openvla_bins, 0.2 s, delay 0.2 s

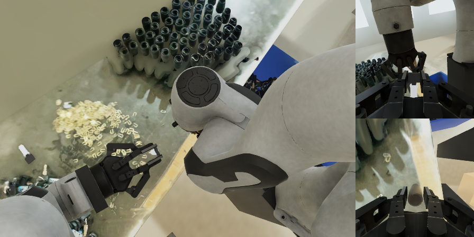R 31 14 860, -1 20 98, 65 75 -15, 29. L -58 80 759, 86 -44 27, 46 89 0, 20. Camera 892, 0 -20 -98

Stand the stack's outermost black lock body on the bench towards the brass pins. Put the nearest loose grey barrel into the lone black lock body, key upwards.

128 124 108 129 127 128 174 136 120 129 127 138 115 0
